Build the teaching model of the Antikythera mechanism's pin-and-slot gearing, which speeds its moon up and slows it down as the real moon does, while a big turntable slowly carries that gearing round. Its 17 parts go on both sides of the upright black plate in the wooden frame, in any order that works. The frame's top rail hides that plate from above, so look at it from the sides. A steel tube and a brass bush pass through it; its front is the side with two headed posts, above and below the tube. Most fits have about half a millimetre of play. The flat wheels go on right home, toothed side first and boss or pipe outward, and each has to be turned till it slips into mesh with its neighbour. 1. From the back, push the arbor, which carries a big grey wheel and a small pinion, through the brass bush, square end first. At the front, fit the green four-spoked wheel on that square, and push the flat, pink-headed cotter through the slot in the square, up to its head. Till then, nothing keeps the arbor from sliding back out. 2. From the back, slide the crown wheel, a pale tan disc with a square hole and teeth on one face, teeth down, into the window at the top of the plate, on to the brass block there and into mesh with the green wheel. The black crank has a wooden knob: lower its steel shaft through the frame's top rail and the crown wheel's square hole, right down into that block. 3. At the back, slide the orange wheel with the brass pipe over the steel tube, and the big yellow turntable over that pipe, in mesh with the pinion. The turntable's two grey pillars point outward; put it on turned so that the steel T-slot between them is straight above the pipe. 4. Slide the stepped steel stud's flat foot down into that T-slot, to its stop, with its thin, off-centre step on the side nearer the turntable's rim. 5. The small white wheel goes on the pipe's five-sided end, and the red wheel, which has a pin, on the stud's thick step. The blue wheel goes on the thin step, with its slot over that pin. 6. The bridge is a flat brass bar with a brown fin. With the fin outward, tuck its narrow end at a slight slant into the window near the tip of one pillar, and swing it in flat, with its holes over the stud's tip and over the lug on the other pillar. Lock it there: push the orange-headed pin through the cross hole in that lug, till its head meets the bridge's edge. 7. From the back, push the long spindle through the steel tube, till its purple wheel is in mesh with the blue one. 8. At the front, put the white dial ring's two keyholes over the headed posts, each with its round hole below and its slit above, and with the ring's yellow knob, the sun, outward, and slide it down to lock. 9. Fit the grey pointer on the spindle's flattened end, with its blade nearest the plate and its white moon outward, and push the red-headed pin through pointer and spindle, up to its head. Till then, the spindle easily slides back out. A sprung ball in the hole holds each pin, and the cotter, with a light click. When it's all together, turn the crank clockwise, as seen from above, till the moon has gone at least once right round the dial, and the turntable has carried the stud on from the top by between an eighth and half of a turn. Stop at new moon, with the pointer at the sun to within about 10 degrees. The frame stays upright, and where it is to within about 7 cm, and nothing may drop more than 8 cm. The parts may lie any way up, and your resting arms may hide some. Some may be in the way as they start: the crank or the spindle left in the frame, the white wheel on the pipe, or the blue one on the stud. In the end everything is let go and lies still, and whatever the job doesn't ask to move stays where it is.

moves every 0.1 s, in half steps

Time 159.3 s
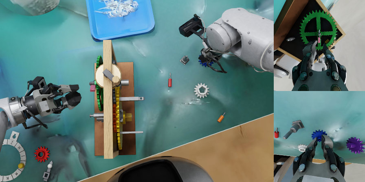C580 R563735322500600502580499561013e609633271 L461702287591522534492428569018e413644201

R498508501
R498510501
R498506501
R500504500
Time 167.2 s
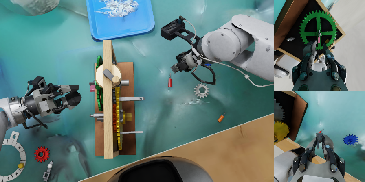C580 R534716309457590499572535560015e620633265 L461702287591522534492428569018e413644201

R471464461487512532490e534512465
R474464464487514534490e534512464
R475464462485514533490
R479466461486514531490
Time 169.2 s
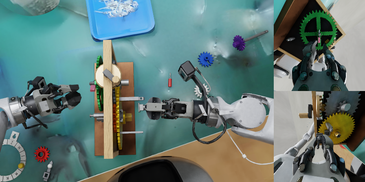C580 R507686273401505510506600504015e633643241 L461702287591522534492428569018e413644201

R453490475495502511490
R462492480497502510490
R471494486498502506490
R477500492
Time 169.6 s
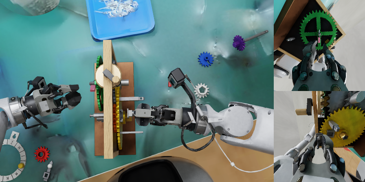C580 R500685269401501512501600501015e629648240 L461702287591522534492428569018e413644201

R482506497
R485508500
R487506501
R487504501
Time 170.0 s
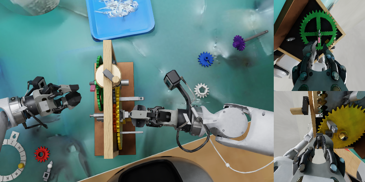C580 R498688269401501512501600501015e627650240 L461702287591522534492428569018e413644201

R487502501
R487502501
R491500502e491512494
R493498502e494510492
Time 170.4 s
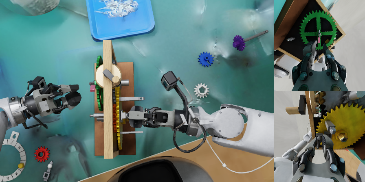C580 R496689269401501512501600501015e626652240 L461702287591522534492428569018e413644201

R497494503
R497494503
R499494504
R499494504
R499494504
R499494504
R499494504
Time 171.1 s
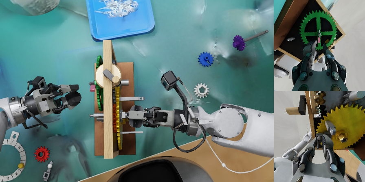C580 R496689269401500512501600501015e625652239 L461702287591522534492428569018e413644201

R498496501
R498496501
hold
R499498502499500502490
R499498502497500503490
hold
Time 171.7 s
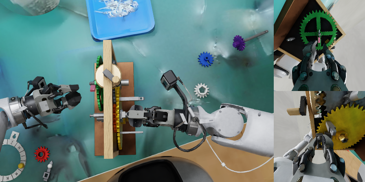C580 R496689269401499512499600500015e625653239 L461702287591522534492428569018e413644201

hold
R496502501
R494506500
R496508501
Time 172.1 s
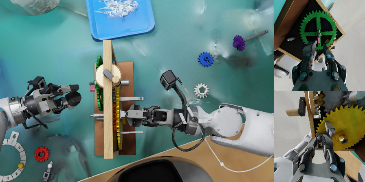C580 R496689269401499512499600500015e624653239 L461702287591522534492428569018e413644201

R498508499
R499510498
R499512498
R499510498
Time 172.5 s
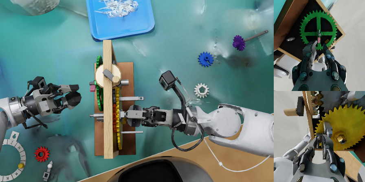C580 R495690269401499512499600500015e624654239 L461702287591522534492428569018e413644201

R500506500
hold
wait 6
R500508500498500499490
R500514500
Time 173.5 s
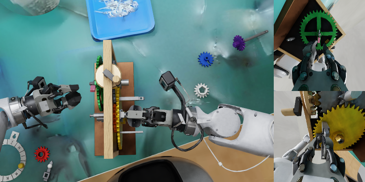C580 R496692269401499512499600499015e623654239 L461702287591522534492428569018e413644201

R500514500
R500510500
R500508500
R500508500
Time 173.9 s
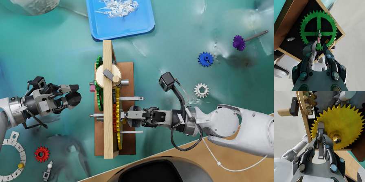C580 R495694269401499512499600499015e622655239 L461702287591522534492428569018e413644201

R500508500
R500510500
R500510500
R500510500
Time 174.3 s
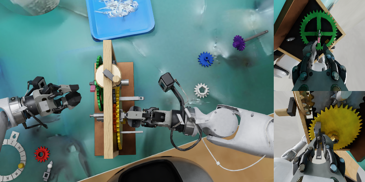C580 R495696269401499512499600499015e622656238 L461702287591522534492428569018e413644201

R500506500
hold
hold
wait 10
R500502500498500499514
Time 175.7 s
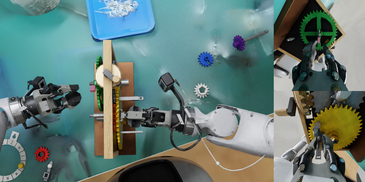C580 R495696269401499512499600499016e621656238 L461702287591522534492428569018e413644201

R500502500500500500510
R500502500500500500508
hold
R527498499
